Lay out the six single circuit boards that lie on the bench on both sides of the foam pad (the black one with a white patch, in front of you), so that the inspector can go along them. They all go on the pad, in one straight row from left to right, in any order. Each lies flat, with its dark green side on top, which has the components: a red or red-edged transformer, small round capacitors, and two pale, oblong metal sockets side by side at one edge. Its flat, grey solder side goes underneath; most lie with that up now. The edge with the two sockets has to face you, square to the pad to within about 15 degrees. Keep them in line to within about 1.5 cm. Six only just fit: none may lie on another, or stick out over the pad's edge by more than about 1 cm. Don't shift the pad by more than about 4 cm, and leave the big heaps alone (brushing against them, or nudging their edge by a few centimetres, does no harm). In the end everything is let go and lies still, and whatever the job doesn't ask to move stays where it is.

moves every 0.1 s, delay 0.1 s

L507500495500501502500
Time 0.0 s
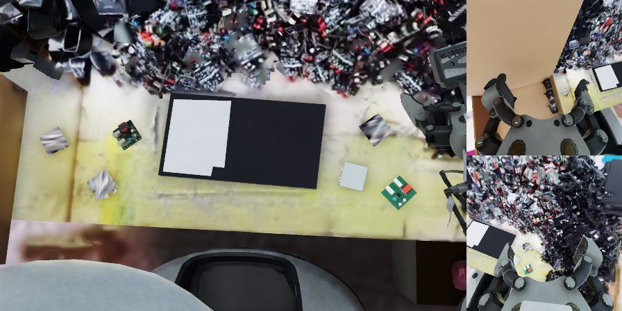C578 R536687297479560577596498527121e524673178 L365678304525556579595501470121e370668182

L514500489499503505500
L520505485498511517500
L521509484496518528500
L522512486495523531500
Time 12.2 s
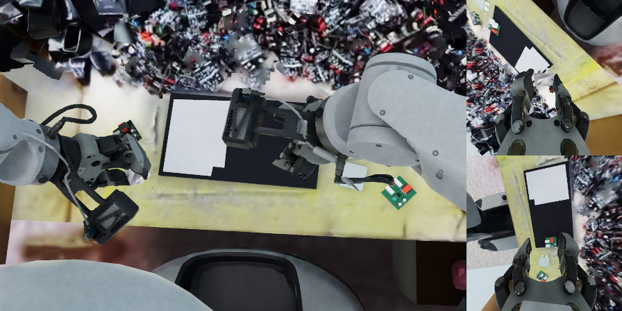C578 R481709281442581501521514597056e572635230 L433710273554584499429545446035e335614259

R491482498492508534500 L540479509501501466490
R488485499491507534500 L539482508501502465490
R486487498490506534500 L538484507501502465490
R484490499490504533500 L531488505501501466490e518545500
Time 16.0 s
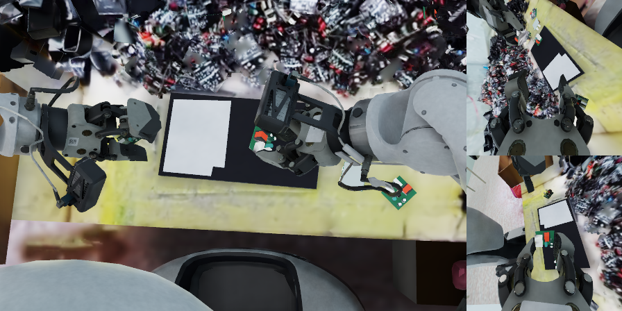C578 R476708281419558501522530593037e573633230 L436706283580560497447567448058e332620254

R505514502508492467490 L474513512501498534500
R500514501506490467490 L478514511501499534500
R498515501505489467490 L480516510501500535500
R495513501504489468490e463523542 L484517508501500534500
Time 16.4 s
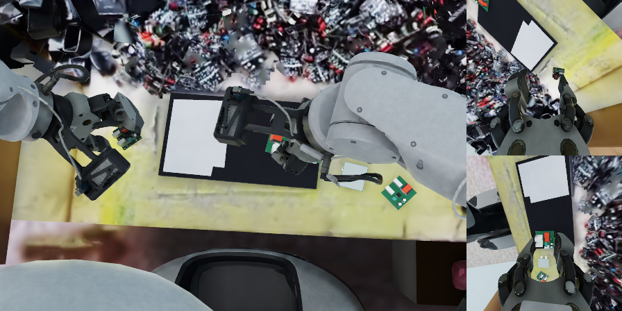C578 R482716282459591501522509597037e568634239 L424714287537593499421531446058e337617260

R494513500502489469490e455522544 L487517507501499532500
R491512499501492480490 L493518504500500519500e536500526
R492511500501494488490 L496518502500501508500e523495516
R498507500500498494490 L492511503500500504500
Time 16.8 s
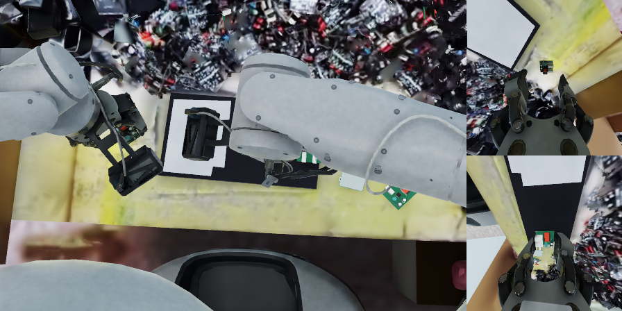C578 R481721282496600500512500599037e555640253 L419721289502600500416502446058e351619271

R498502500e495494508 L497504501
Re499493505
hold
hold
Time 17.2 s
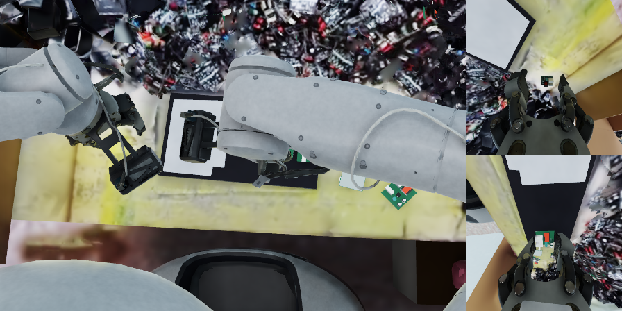C578 R481722282500600500511500599037e552640256 L418723290500600500416500446058e353618273

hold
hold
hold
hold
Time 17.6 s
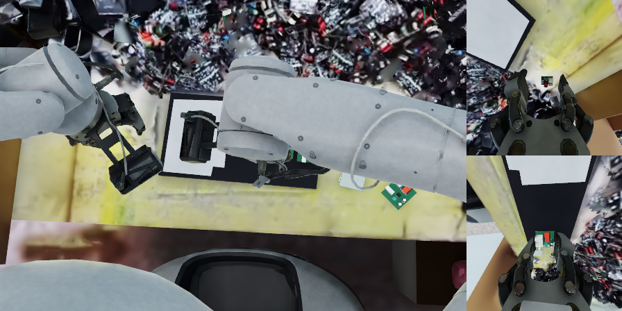C578 R481722282500600500511500599037e552640256 L418723290500600500416500446058e353618273

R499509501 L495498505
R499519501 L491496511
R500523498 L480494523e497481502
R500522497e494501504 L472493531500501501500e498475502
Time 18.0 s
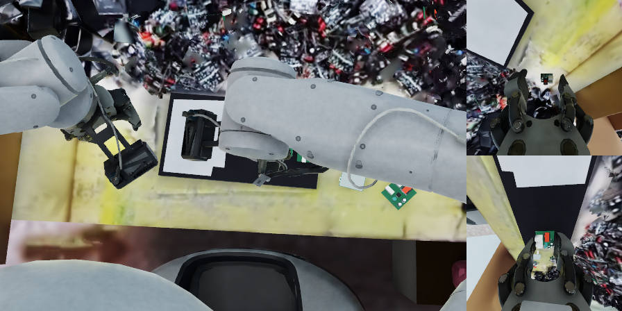C578 R480726283499600501511499599037e551641257 L415723292500600499416500446058e352617272

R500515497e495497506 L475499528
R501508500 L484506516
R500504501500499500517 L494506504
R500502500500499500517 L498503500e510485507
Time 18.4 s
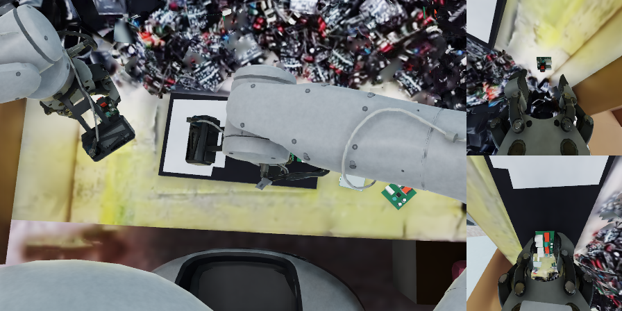C578 R480732283499600500511500599039e550641258 L408723301499600500415499447058e353611273

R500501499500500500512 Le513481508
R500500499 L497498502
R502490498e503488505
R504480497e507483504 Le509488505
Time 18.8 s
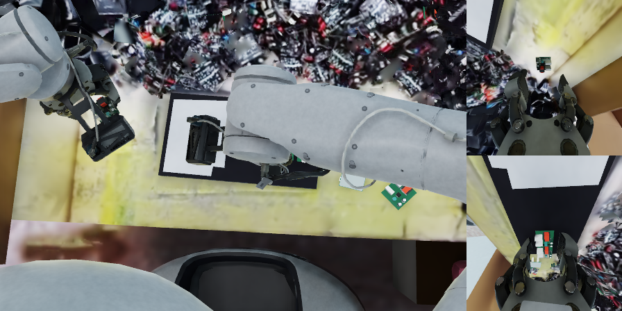C578 R480732282499600500511500599052e551640257 L408723301499600500415499447058e356607275

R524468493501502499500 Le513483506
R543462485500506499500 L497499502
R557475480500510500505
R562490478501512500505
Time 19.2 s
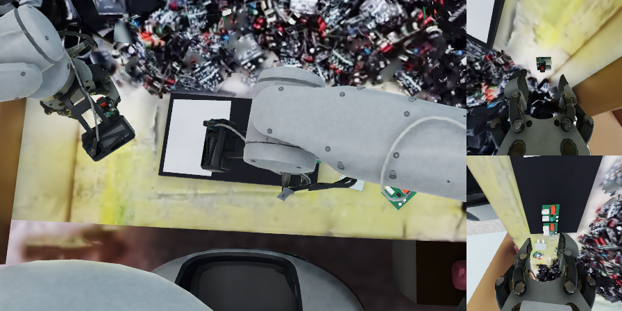C578 R491720277500600499515501599053e560632253 L408723301499600500415499447058e358604277

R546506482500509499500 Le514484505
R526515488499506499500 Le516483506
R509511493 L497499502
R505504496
